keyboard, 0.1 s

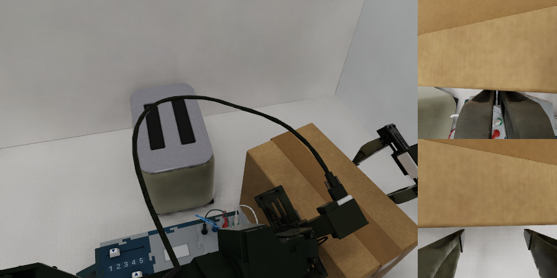R 314 565 379, -59 81 4, -43 -35 83, 68. L 145 562 283, 25 79 56, 43 43 -79, 0. Camera 747, 0 75 66, 100 0 0

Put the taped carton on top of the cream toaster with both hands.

R> a2 s2 L> d3 r2 l1
